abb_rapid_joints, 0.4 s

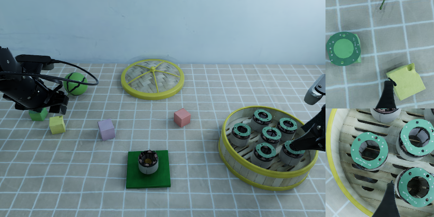R joints -14 98 -69 32 56 -75, 372 -287 114, 31 38 -87, 73 -68 -3, 58. L joints 1 113 -84 -8 37 15, 491 297 88, 47 -7 -88, -15 -99 0, 58. Camera 11 20 514, 75 -1 -67, -1 -100 1
T_ROB_R: MoveAbsJ [-14.5,98.3,-68.9,31.6,55.9,-75.1], vmax, fine, tool0;
T_ROB_R: g_MoveTo 57.6;
T_ROB_L: MoveAbsJ [0.8,113.1,-83.9,-7.9,37.5,15.4], vmax, fine, tool0;
T_ROB_L: g_MoveTo 57.7;

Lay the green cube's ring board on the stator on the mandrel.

T_ROB_R: MoveAbsJ [-15.3,97.7,-70.1,30.7,57.5,-74.7], vmax, fine, tool0;
T_ROB_R: g_MoveTo 58.8;
T_ROB_L: MoveAbsJ [6.3,119.0,-92.6,-8.3,40.8,15.4], vmax, fine, tool0;
T_ROB_L: g_MoveTo 58.1;
